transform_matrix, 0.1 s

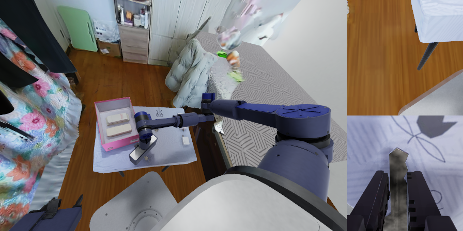R 355 -167 39, 0 0 -100, 26 -96 0, 9. L 346 160 117, 54 -34 -77, -53 -85 1, 82. Base. Head -40 62. Camera 205 -47 745, 31 -51 -80, -59 -76 25
right matrix: 0.964 0.265 -0.004 0.355 0.265 -0.964 -0.005 -0.167 -0.005 0.004 -1.000 0.039; gripper: 0.009
left matrix: 0.657 -0.527 0.539 0.346 -0.403 -0.850 -0.340 0.160 0.637 0.007 -0.771 0.117; gripper: 0.082
base: 0.000 0.000 0.000
head: -0.699 1.081

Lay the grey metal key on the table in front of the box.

right matrix: 0.964 0.266 -0.003 0.357 0.266 -0.964 -0.004 -0.166 -0.004 0.003 -1.000 0.029; gripper: 0.000
left matrix: 0.657 -0.528 0.539 0.346 -0.403 -0.849 -0.341 0.160 0.637 0.007 -0.771 0.117
